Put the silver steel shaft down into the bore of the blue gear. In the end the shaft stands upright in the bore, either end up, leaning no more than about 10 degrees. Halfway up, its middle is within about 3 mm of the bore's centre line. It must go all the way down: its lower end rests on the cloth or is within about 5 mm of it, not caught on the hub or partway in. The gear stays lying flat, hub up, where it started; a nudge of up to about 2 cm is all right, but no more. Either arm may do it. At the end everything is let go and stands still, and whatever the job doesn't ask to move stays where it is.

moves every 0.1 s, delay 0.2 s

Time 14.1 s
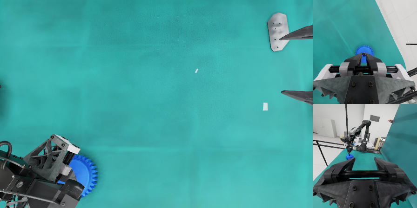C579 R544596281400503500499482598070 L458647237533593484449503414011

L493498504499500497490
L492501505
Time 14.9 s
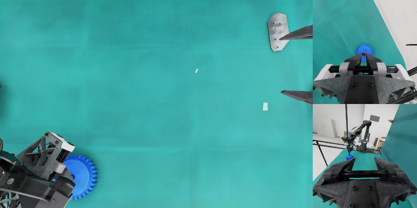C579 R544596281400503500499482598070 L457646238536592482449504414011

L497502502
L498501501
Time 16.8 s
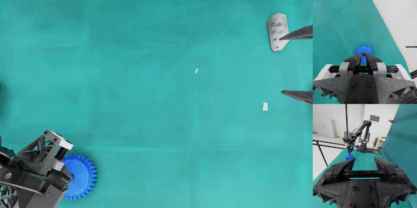C579 R544596281400503500499482598070 L456649238541589479449503414011

L499503501
L499503501
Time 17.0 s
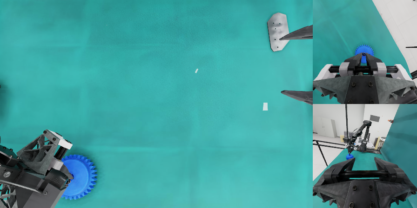C579 R544596281400503500499482598070 L456649238541589479449503414011

L499503501
L499503501
L499502501
L499502500
L499502501
L498503502499500498490
L497503502497500495490
L496504502496500493490
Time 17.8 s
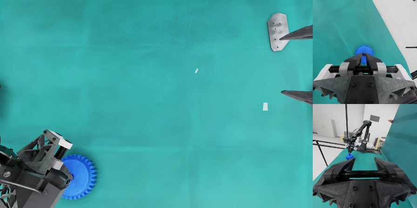C579 R544596281400503500499482598070 L456649239542588478449503414011

L500500500500500500490
L500500500500500500490
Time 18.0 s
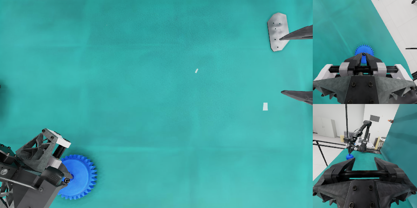C579 R544596281400503500499482598070 L455650239546586476450503414011

hold
hold
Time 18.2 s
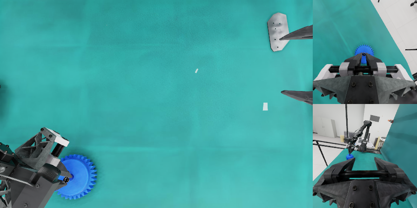C579 R544596281400503500499482598070 L455650239545586476450503414011

hold
hold
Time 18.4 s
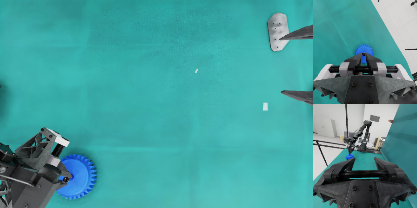C579 R544596281400503500499482598070 L455650239545586476450503414011

L500499500498500497490
L498499501497500494490
L498499501496500492490
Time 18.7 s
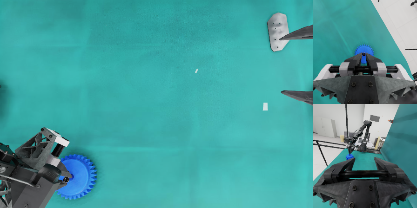C579 R544596281400503500499482598070 L455650239546586476450503414011

L498498500496501492490
L500498500497501494490
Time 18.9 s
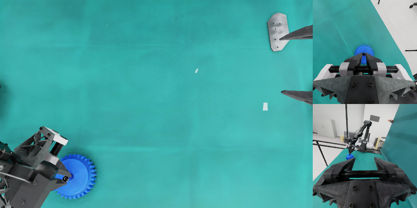C579 R544596281400503500499482598070 L454651240550583474451502413011

L500499499498501496490
L501501498499501497490
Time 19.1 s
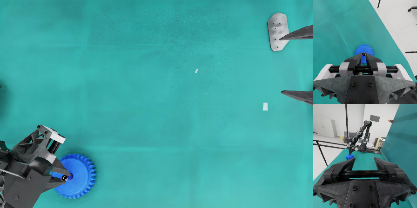C579 R544596281400503500499482598070 L454651240552581473450502413011

L502503499
L502502498
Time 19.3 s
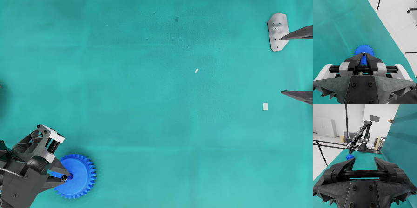C579 R544596281400503500499482598070 L454652240553580472451502413011

L502503498
L501505498
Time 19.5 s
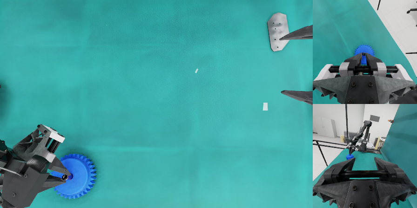C579 R544596281400503500499482598070 L454653240553580472450503413011

L501505499
L501505499
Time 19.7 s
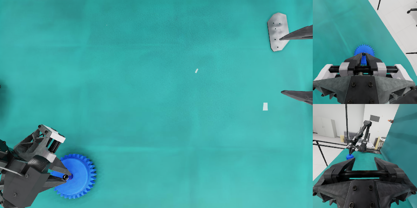C579 R544596281400503500499482598070 L454654240553580472451502413011

L502505498
L502505498
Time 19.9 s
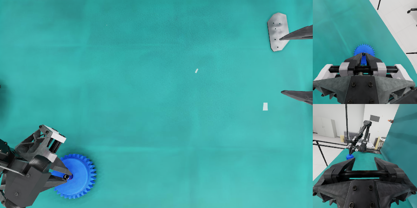C579 R544596281400503500499482598070 L454655240553580472450503413011

L502502498
L501500498
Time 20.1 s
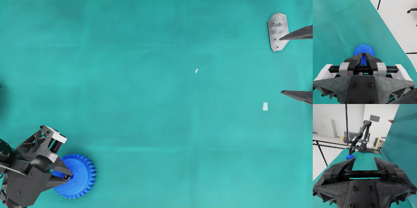C579 R544596281400503500499482598070 L454656240553580472450502413011

L501499499
L501498499
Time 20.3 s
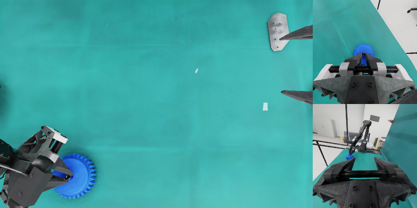C579 R544596281400503500499482598070 L454656240553580472450502413011

L501498499
L501498498
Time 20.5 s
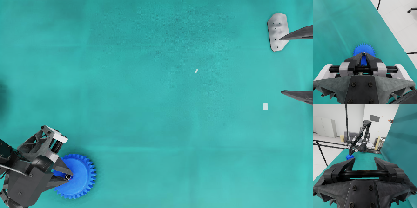C579 R544596281400503500499482598070 L454656240553580472450503413011

L501498499
L501498499
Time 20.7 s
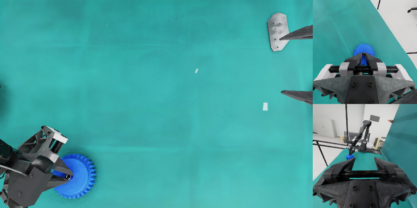C579 R544596281400503500499482598070 L454656240553580472450503413011

hold
hold
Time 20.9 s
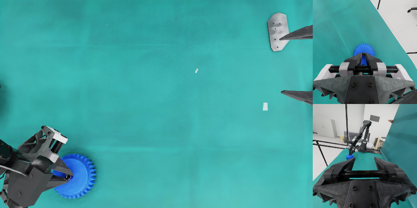C579 R544596281400503500499482598070 L454656240553580472450503413011

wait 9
L501499500499500500520
L501499500499500500520
L501500500500500500516
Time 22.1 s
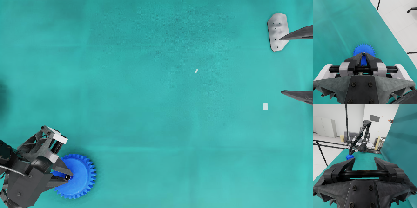C579 R544596281400503500499482598070 L454656240553580471450503414021

hold
L500501501
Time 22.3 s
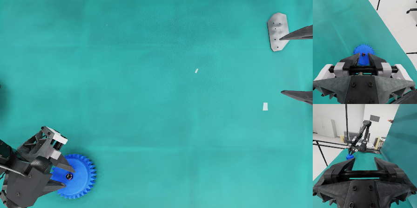C579 R544596281400503500499482598070 L454656239553579471450502414030

hold
hold
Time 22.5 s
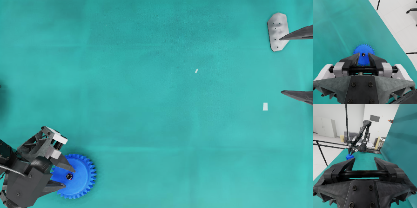C579 R544596281400503500499482598070 L454656239553580471450503414030

L500490500
L501480500
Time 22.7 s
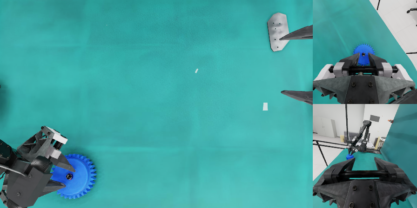C579 R544596281400503500499482598070 L454656240553580471450502414030

L499467500
L498459500498498501500
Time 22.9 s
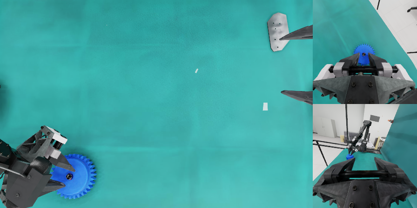C579 R544596281400503500499482598070 L454654240553580472448505415030

L497459501498498501500
L497463501
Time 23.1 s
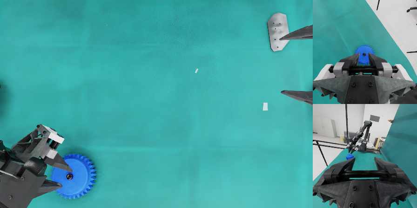C579 R544596281400503500499482598070 L454647240553580472449504414030

L498477501
L499490500
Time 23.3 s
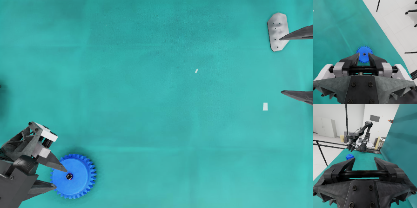C579 R544596281400503500499482598070 L453640240553580472450503414030

L501497500
L502498500
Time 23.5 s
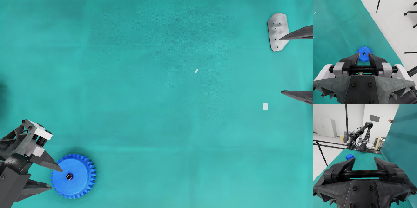C579 R544596281400503500499482598070 L453638240553580472450503414030

L502498499
L501498500
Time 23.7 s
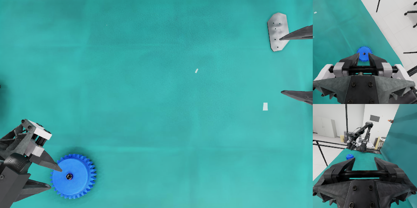C579 R544596281400503500499482598070 L453638240553580472450502414030

hold
hold
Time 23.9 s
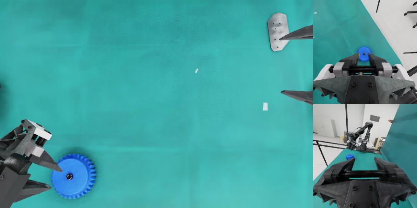C579 R544596281400503500499482598070 L453638240553580472450502414030

hold
hold
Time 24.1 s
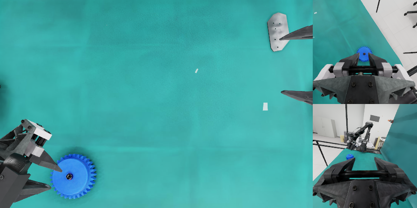C579 R544596281400503500499482598070 L453638240553580472450502414030

hold
hold
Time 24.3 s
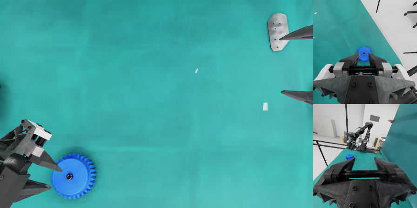C579 R544596281400503500499482598070 L453638240553580472450502414030

hold
hold
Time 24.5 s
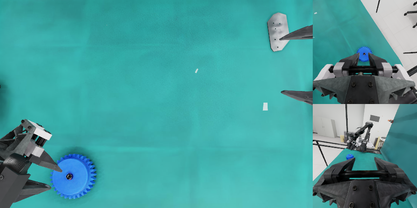C579 R544596281400503500499482598070 L453638240553580472450503414030

hold
hold
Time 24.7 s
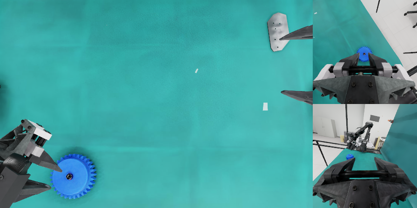C579 R544596281400503500499482598070 L453638240553580472450503414030

done
